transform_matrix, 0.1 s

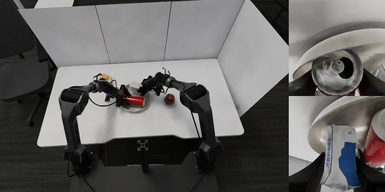R 420 14 65, 27 56 -78, -92 39 -4, 36. L 358 90 32, 0 -60 -80, 97 -18 14, 57. Camera -185 -24 953, 53 1 -85, -2 -100 -3
right matrix: -0.280 -0.922 0.268 0.420 -0.730 0.386 0.564 0.014 -0.624 -0.038 -0.781 0.065; gripper: 0.036
left matrix: 0.224 0.975 0.004 0.358 0.783 -0.178 -0.597 0.090 -0.581 0.137 -0.803 0.032; gripper: 0.057

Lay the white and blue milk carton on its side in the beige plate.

right matrix: -0.268 -0.926 0.266 0.420 -0.734 0.375 0.567 0.015 -0.625 -0.043 -0.780 0.058; gripper: 0.030
left matrix: 0.225 0.974 0.004 0.358 0.783 -0.178 -0.596 0.090 -0.580 0.137 -0.803 0.032; gripper: 0.052
